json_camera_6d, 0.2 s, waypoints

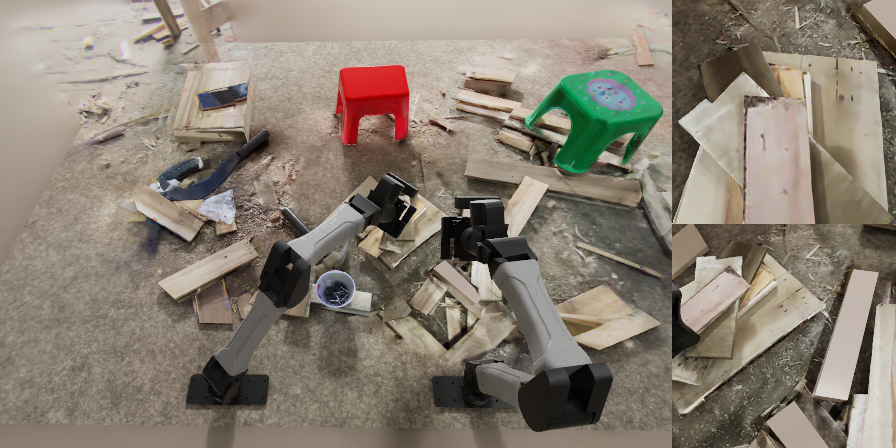R 308 69 918, 0 -12 99, 100 0 0, 74. L 162 4 1092, 49 0 87, 73 55 -40, 67. Camera 986, -2 -55 -83
{"right": {"position": [0.308, 0.069, 0.918], "rotation": [-0.002, -0.993, -0.119, 1.000, -0.002, 0.001], "gripper": 0.074}, "left": {"position": [0.162, 0.004, 1.092], "rotation": [0.482, -0.834, -0.270, 0.730, 0.552, -0.403], "gripper": 0.067}}

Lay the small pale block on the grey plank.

{"right": {"position": [0.308, 0.069, 0.918], "rotation": [0.000, -0.993, -0.120, 1.000, 0.000, 0.001], "gripper": 0.074}, "left": {"position": [0.136, -0.007, 1.034], "rotation": [0.453, -0.835, -0.314, 0.736, 0.548, -0.396], "gripper": 0.068}}
